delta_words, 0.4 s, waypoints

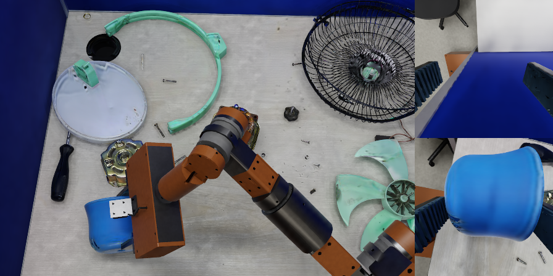R -136 854 248, -47 88 -1, -15 -7 99, 78. L -436 512 209, -1 100 0, 5 0 100, 88. Camera 955, 0 90 43, 100 0 0

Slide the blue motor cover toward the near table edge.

R right 19 up 1 near 7 cw 13 close 2 L right 0 tipaway 0
